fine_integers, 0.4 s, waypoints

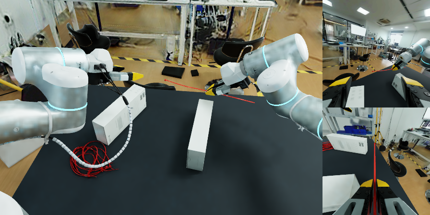R 1029 -61 115, 21 75 -63, 97 -22 5, 4. L 931 245 257, 69 -63 -35, -61 -77 20, 110. Camera 164 22 792, 73 11 -67, 14 -99 0
102865,-6129,11527,-19021,-15534,-9606,389,93136,24517,25653,21472,-5819,13696,11049

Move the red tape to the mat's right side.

102331,-19540,3204,-19982,-14520,-9299,0,93136,24517,25653,21472,-5819,13696,10960
